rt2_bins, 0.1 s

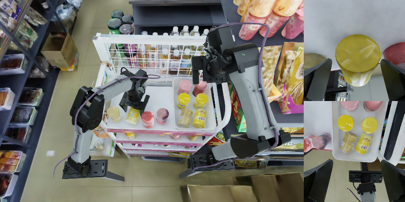R 275 -252 324, 47 1 -88, 0 -100 -1, 87. L 284 71 40, -8 -2 -100, -36 -93 4, 87. Camera -101 -22 896, 46 -1 -89, -5 -100 -1

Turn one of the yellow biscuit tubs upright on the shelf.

0 128 128 128 128 128 128 0 128 128 128 128 128 128 0
